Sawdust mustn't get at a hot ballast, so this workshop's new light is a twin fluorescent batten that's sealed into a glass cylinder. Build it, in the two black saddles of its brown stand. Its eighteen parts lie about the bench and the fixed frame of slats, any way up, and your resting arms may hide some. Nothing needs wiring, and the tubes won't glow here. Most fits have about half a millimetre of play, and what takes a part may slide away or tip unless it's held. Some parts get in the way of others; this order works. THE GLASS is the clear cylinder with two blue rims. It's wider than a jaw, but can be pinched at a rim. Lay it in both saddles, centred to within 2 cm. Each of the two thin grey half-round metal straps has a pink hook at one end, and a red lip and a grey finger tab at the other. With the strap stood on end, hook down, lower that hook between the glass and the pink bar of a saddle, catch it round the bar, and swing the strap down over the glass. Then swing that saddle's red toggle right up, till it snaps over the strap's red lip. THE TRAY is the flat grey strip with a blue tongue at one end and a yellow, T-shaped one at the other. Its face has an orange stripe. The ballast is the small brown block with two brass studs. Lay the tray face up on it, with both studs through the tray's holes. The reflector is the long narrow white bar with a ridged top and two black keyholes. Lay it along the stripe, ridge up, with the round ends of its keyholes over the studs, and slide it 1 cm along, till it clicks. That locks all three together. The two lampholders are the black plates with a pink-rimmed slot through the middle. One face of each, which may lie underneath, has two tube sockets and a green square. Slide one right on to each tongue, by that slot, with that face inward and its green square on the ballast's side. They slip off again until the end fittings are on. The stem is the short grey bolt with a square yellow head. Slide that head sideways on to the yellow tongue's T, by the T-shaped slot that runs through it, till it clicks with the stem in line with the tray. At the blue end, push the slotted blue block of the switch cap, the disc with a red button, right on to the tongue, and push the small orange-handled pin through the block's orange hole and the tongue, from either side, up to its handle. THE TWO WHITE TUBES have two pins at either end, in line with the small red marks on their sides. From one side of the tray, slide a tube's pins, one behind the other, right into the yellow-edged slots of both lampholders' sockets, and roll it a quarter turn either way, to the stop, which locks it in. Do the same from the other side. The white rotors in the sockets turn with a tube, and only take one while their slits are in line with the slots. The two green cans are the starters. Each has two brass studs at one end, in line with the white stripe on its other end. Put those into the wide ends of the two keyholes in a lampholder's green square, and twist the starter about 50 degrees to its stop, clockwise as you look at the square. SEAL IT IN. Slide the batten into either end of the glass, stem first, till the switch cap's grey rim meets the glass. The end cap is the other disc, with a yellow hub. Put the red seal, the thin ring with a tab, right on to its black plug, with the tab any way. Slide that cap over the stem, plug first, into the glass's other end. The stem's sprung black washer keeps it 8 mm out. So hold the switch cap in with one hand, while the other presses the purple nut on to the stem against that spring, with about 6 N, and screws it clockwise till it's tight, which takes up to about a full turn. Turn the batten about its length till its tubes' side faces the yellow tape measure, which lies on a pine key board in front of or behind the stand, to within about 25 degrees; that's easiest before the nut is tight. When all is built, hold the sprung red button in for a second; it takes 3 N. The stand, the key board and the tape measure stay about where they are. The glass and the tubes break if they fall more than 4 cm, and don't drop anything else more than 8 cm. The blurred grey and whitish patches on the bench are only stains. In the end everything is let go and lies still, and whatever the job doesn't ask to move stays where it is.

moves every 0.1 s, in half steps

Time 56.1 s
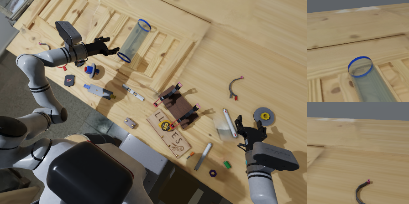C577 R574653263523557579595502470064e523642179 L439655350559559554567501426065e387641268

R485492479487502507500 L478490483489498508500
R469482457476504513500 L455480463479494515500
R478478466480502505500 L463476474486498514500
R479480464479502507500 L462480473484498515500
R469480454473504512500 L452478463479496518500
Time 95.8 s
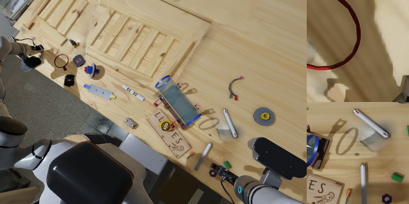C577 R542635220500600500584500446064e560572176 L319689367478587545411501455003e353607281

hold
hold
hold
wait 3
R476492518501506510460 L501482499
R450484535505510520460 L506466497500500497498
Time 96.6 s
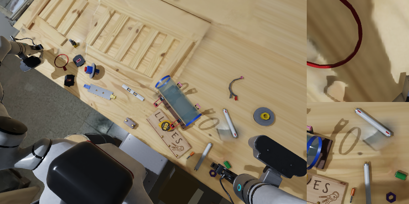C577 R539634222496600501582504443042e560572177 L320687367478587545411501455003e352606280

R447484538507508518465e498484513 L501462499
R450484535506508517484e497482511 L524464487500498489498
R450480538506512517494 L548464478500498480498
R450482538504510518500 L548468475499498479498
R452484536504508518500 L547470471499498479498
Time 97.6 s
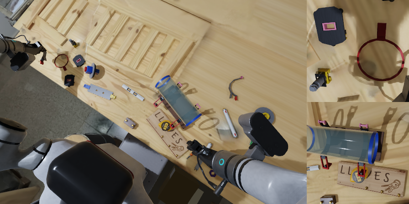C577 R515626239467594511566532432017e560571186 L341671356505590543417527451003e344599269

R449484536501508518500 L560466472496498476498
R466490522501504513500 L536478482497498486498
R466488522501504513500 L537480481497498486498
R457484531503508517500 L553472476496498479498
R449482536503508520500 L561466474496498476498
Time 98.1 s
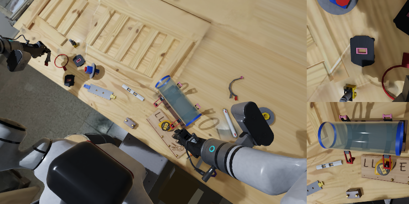C577 R505622247455588516556542428017e560573191 L354664351520590540424540448003e342597266

R466490522501504513500 L538478482497498486498
R466490522501504513500 L537478481497500486498
R456486529500508517500 L551470475495498480498
R449482533500508520500 L561466474493498476498
R466488522500504514500 L540478483496500484498e501510496
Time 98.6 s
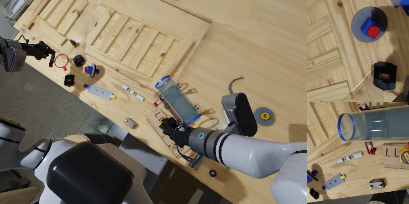C577 R495619254444581519545549425017e560576196 L366657345533587537432549445003e341596263

R466490522500502514500 L538478482496498484498e501512496
R457486531500506517500 L554474475493498479498
R449482533500508520500 L564468471492500477498
R467490521501504513500 L540478481494500486498
R467490521500502514500 L540478481496500484498
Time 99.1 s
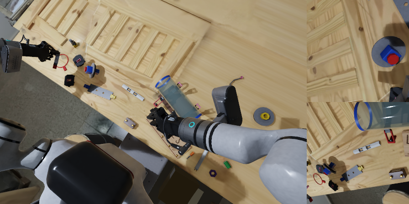C577 R486616260436573522535554424017e559579200 L377651340545583533440555441003e341598263

R456486529498506518500 L551472475493498479498
R449482533500506520500 L562466472492498477498
R467490521500502511500 L540478483494500486498
R466490522498504513500 L540478481494502486498
R457486531498506518500 L554470475492498480498
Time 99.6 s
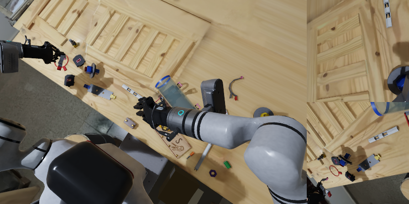C577 R475612268426562525522558422017e558583206 L390644333558577528452560436003e341599261

R450484532498504521500 L562464472492500477498
R466490522498504513500 L538478482493500484498
R466488522498504513500 L540476481493500484498
R456484529498504518500 L554468475490500482498
R450484535498504521500e481536532 L561464471490502479498e508522506
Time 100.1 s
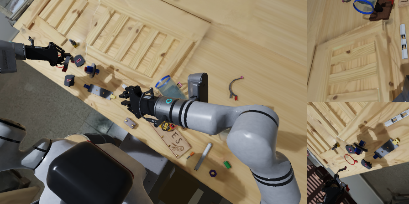C577 R465608276419551528509559420017e555589211 L403637327569569522462561430003e341600261

R467490521498502513500 L541476482494502486498e508520506
R466488520498502513500 L543476481493502484498
R457484531498504518500 L554468475489502480498
R450484535497504520500 L562464472489502477498
R466490522497502514500 L541476485494502486498
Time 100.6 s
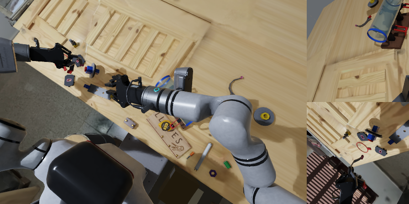C577 R455605283413539530499558419017e551595217 L415630321579559516471559425003e343604261

R464488521497500514500 L541476482494502486498
R456486529497502517500 L554468475489502480498
R452484531497502520500 L557464472489504480498
R466490520497502514500 L540474483492502486498
R472492517498502513500 L534478486494502489498
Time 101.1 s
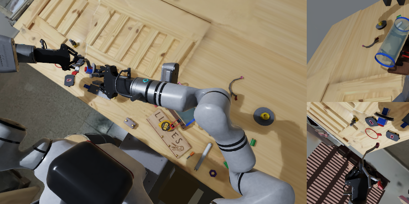C577 R446601289409528531489556418017e546600223 L426624316586550511478556420003e344607262

R472490517500500511500 L535480485494502489498
R476494515498500510500 L533480485494502489498
R479494513499500507500 L526484489494502491498
R482496510499500507500 L520486492496502493498
R486496508 L517488492496502493498e508514506
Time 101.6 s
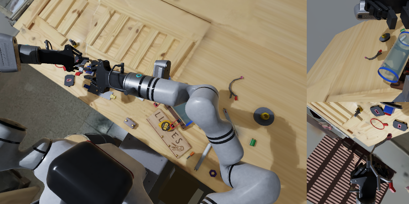C577 R441599293407521531484554417017e542603225 L432620313590544507481553418003e345609263

R489498506499500504500 L516490493497500494498e508516503
R489496506 L514490494499500496498
R489498506499500504500 L511490494499502496498
R490498507 L513490496497502494498
R491498506499500504500 L511492494
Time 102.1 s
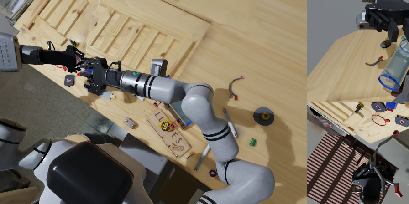C577 R439599295407518531482553417017e540604227 L435619312591541506482552416003e346611264

R494498503 L506494497
L504494499
L503496500
L501496499
L501496499
L501496499
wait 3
